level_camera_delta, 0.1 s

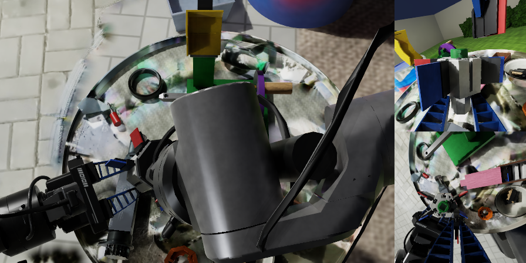R -36 577 178, -20 94 29, 78 33 -53, 9. L -92 682 225, 91 9 41, 37 26 -89, 30. Camera 797, 0 91 41, 100 0 0

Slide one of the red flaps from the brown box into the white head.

R486494500501501503491 L500500500500500500470
